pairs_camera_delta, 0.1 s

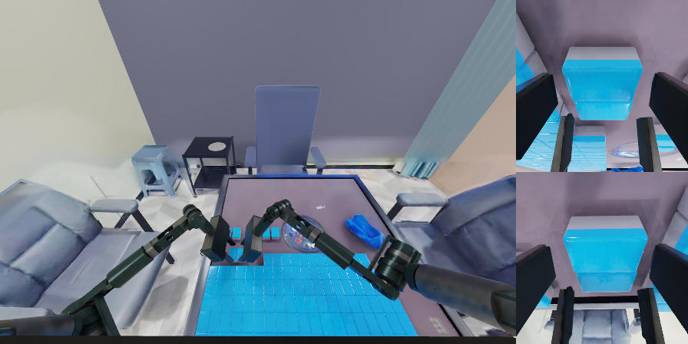R -64 340 753, -40 71 57, -5 61 -79, 64. L -115 341 753, 41 73 54, 3 -61 79, 64. Base. Camera 769, 0 -80 -61

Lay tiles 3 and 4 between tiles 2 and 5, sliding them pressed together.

R: position x=+0 y=+10 z=+8 rotation rx=+0.0 ry=+0.0 rz=+0.0 grip=-1 | L: position x=+0 y=+10 z=+8 rotation rx=+0.1 ry=+0.1 rz=+0.1 grip=-1 | base forward=+0 left=+0 turn_left=+0.0
